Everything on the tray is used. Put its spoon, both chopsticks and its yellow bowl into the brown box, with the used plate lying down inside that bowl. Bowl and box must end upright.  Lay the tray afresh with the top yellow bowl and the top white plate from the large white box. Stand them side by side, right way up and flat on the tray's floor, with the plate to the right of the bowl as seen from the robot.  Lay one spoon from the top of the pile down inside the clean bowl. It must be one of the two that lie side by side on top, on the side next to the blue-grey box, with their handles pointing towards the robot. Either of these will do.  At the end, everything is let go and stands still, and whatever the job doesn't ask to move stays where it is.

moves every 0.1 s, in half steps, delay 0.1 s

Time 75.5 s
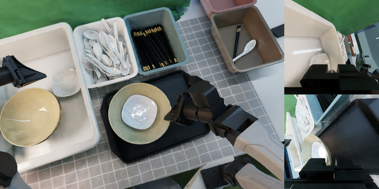C572 R520667278447579531579559485004 L407660315563550559564423497008

R565478551501526497497 L469490473510492511500
R564478549499526498497 L474492480508492510505
R564480549499526498497 L478496487505494509500
R564478547499526498497 L485496495505496507500
R564480547499526498497 L489494498505498507500
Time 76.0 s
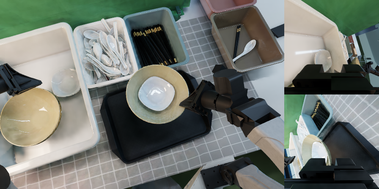C572 R534663289456579543575559469004 L403660309560550563565424498016

R564480547497526499497 L491492499505498507500
R564482547497526499497 L491490499504498505500
R563486550496526499497 L493490498502498506500
R563492550493526498497 L493488498
R563496550493526498497 L494490500
